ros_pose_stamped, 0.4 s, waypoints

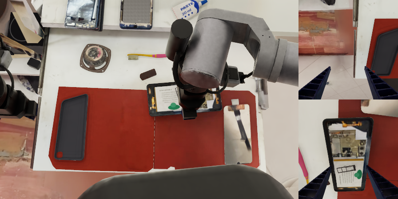R 356 -113 42, 0 0 -100, -100 2 0, 79. L 339 282 77, 0 0 -100, -14 -99 0, 78. Camera 140 -8 833, 26 -3 -96, -11 -99 0
right_pose: {position: {x: 0.3555, y: -0.1130, z: 0.0416}, orientation: {x: 0.700, y: -0.714, z: 0.002, w: 0.001}}
right_gripper: {position: 0.0787}
left_pose: {position: {x: 0.3387, y: 0.2821, z: 0.0770}, orientation: {x: 0.998, y: -0.069, z: -0.002, w: 0.001}}
left_gripper: {position: 0.0780}

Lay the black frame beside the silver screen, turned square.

right_pose: {position: {x: 0.3429, y: -0.1177, z: 0.0416}, orientation: {x: 0.799, y: -0.601, z: 0.002, w: 0.001}}
right_gripper: {position: 0.0667}
left_pose: {position: {x: 0.3386, y: 0.2818, z: 0.0759}, orientation: {x: 0.997, y: -0.072, z: -0.003, w: 0.002}}
left_gripper: {position: 0.0788}
